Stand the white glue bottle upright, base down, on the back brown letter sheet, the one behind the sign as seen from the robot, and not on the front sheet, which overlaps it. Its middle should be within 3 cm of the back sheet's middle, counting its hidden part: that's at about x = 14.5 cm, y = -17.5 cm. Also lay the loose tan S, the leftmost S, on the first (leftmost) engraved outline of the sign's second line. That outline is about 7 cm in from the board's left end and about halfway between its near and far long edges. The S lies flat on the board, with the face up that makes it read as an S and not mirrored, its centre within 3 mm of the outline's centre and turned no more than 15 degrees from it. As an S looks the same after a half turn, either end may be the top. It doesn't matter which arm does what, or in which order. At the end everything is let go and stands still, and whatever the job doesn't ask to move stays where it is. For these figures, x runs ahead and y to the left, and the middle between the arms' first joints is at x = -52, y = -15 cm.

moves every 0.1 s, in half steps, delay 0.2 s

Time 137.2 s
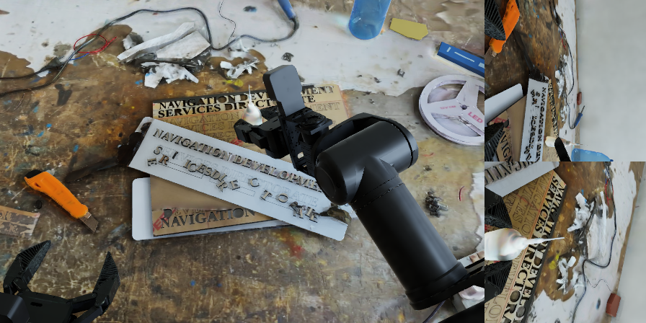C559 R504693388462562568587500549041e565645270 L437677321519527594598501480095e414652174

hold
hold
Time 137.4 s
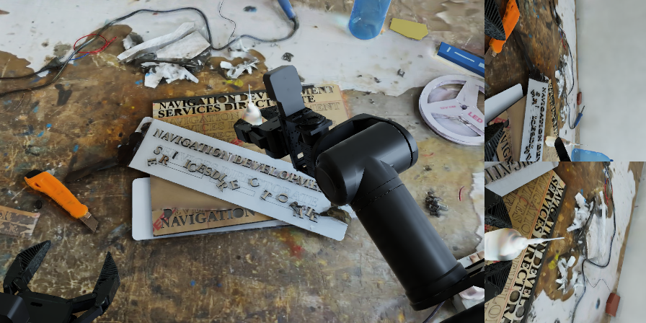C559 R504694388461562569587500549041e565645270 L437677321519527594598501480095e414652174

R500502498500500500531
R500502498500500500531
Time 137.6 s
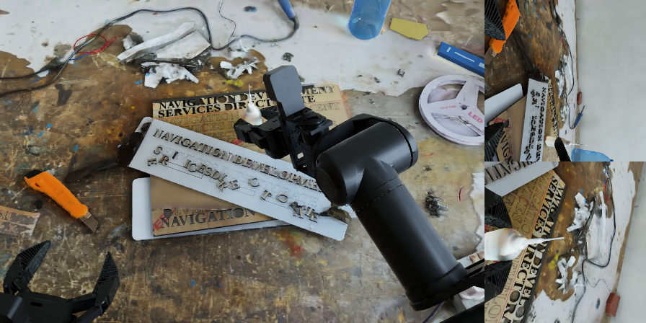C559 R504694388461562569587500549041e565645270 L437677321519527594598501480095e414652174

R500500500500500500527
R500500502500500500512
